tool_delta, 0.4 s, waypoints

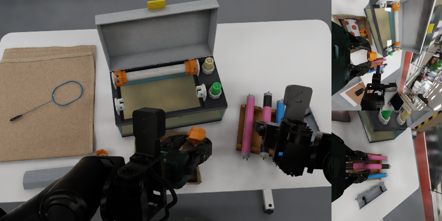R 284 766 297, 11 84 54, 98 0 -20, 24. L 63 620 205, 48 65 59, 88 -38 -29, 41. Camera 824, -1 91 41, 100 1 0

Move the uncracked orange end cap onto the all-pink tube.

R483501521499500499494 L506445475501500500495
